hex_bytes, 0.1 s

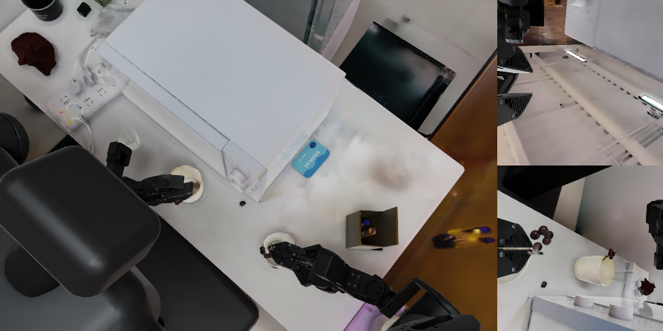R 63 1005 80, -75 56 35, 43 1 90, 4. L -124 827 183, 89 -45 7, -45 -87 17, 27. Camera 1124, 0 97 26, 100 0 0

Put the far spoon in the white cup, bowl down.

7C37FC82B800800800FFF800800800800800800BCB
